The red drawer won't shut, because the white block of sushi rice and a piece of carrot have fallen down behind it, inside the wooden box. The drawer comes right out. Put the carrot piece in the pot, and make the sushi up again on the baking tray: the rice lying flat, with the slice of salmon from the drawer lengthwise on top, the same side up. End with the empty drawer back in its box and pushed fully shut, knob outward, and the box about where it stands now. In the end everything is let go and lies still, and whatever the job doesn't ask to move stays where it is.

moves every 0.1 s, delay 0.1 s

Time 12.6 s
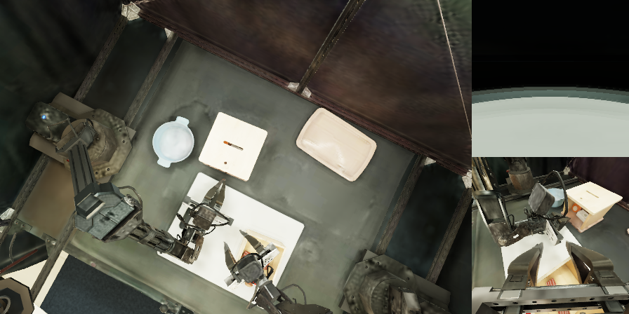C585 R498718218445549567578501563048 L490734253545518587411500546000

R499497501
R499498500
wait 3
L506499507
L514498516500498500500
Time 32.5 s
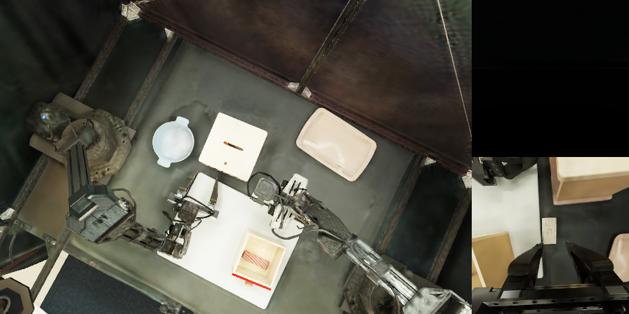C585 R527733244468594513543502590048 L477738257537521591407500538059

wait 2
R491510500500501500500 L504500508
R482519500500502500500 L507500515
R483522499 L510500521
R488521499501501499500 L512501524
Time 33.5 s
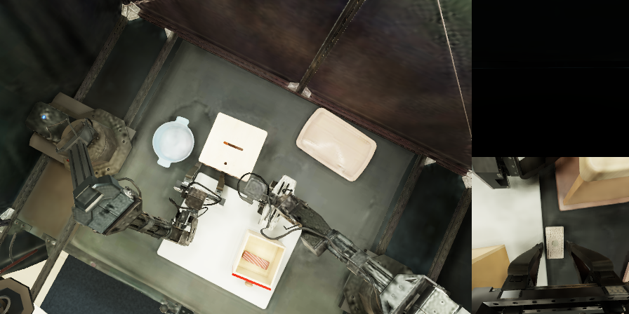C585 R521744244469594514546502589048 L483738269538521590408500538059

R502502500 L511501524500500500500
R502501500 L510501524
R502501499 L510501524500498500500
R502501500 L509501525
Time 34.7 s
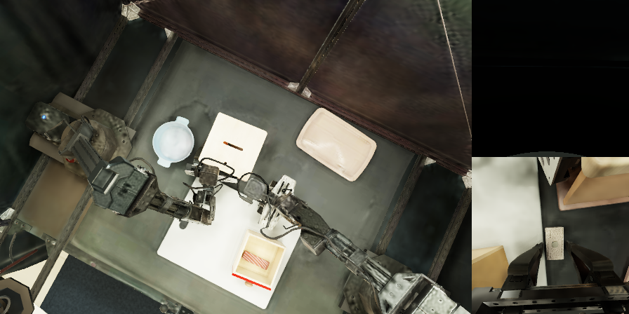C585 R522744244469594514546502589048 L485737283516520597401502516059

L500506502500498502500
L500506503
L500506503
L500506503
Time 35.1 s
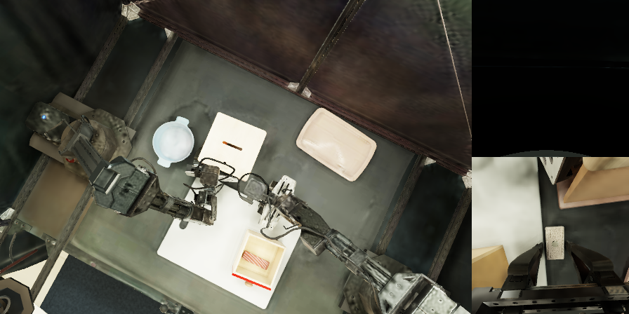C585 R522744244469594514546502589048 L485737283515521597401502515059

L500504503
L500502502
hold
hold
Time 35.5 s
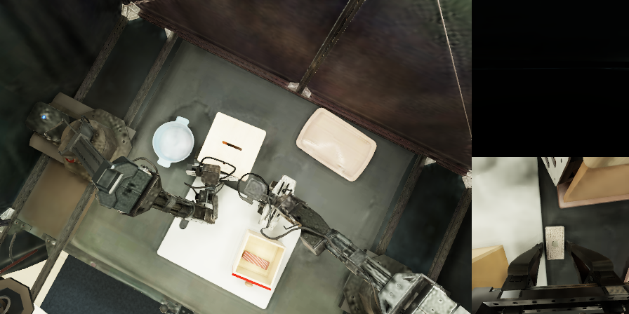C585 R522744244469594514546502589048 L485738283514521597401500514059

hold
hold
R500500500500500500460 L499500496
R499500500500500500460 L498500493500499500500
R499500500500500501465 L496500489
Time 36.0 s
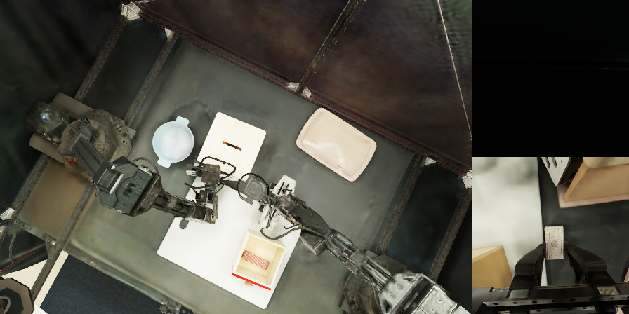C585 R522744244469594514546502589035 L484738283512521597401500512059

R500500500500500500465 L495499487
R500500500500500500465 L494499483500500500500
L493500481500499500500
L493501479
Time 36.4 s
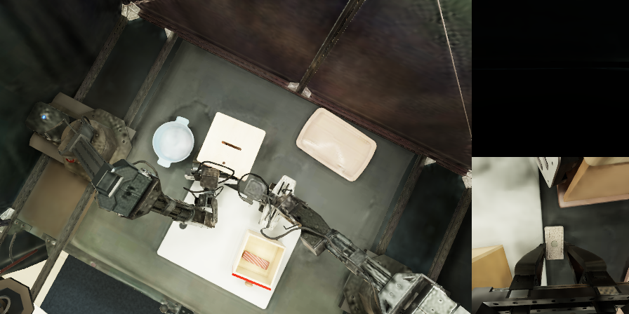C585 R522744244469594514545502589035 L482738279510521597401500510059

L493501479500499500500
R500487500 L493500479
R500474500 L492500480499499500500
R509466510 L492500480
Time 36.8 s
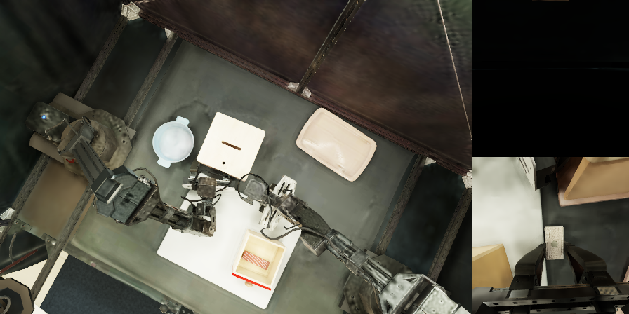C585 R523740243470595512545502589035 L480739273508521597400500508059

R518466519 L492500479499499500500
R533476531 L492500479
R542486538 L492500479499502500500
R547493541 L492500479499505500500
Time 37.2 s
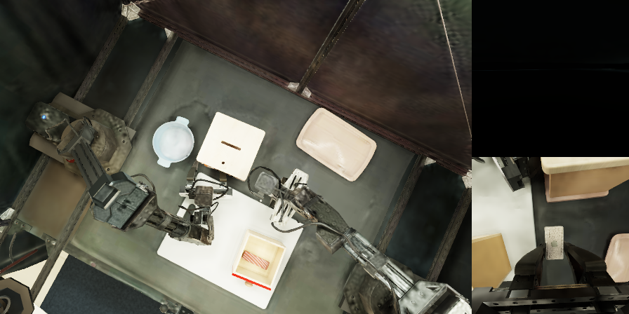C585 R535734253470595513544502590035 L477739267507522597400500508059

R549496540 L492501479498506500500
R548497538 L495500485499505499500
R548496539 L497498492
R548498540 L498498497
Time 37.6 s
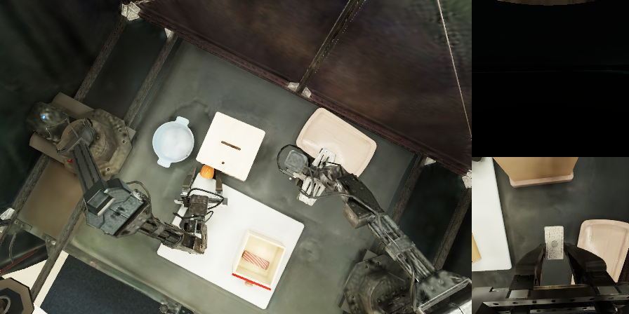C585 R551733264470594514545501589035 L476740262511523597401500512059

R548499540 L499498498
R548501540 L499498498
R548501540 L499498498
R537511531 L500498499
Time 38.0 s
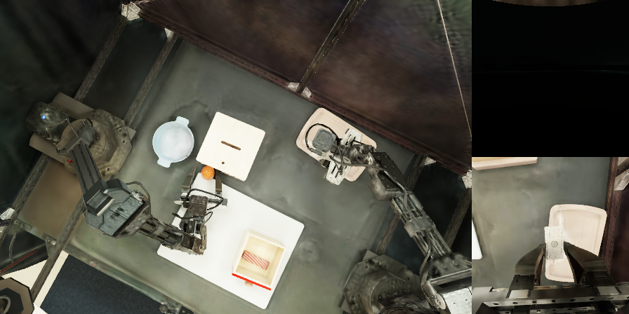C585 R568734278470594514545501589035 L476740262512523597401500512059

R526520523 L500498499
R511525513 L500498500
R503524508 L500498499
R499514506
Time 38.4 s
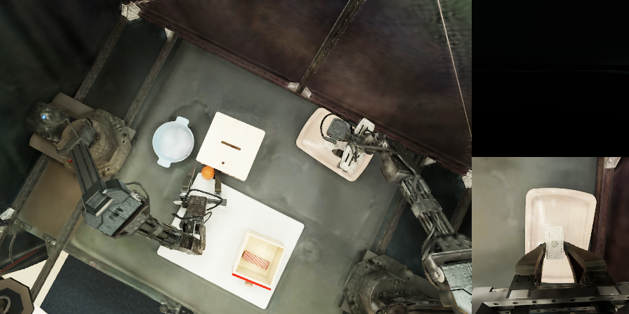C585 R575742283470594513545502589035 L476739262512523596401500513059

R500506504
R500502502
hold
hold
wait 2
